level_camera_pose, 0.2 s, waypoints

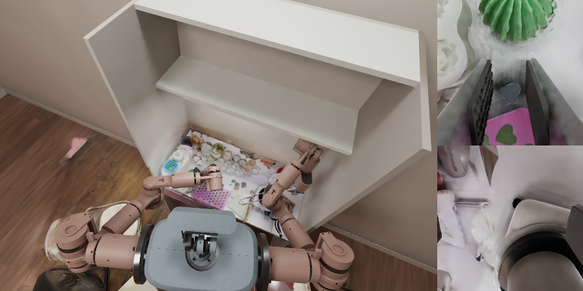R 419 1143 496, -1 100 1, -9 0 -100, 82. L -92 1252 581, -29 91 28, 70 0 72, 21. Camera 1274, 2 84 54, 100 -2 0
R605786374499600501491500400082 L477813395471591528570500572021

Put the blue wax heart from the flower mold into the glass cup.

L477814395471591528570500572019
